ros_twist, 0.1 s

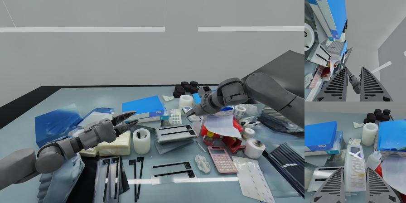R 483 -217 260, 64 10 -76, 14 -99 -1, 68. L 365 116 333, 63 -77 2, 14 13 98, 41. Base. Camera -115 26 699, 87 0 -50, 0 -100 0

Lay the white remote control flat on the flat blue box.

right_twist: {linear: {x: 0.071, y: 0.120, z: -0.013}, angular: {x: -0.02, y: 0.02, z: 0.11}}
right_gripper: {position: 0.061}
left_twist: {linear: {x: 0.000, y: 0.000, z: 0.000}, angular: {x: 0.00, y: 0.00, z: 0.00}}
left_gripper: {position: 0.042}
cmd_vel: {linear: {x: 0.000, y: 0.000}, angular: {z: 0.00}}
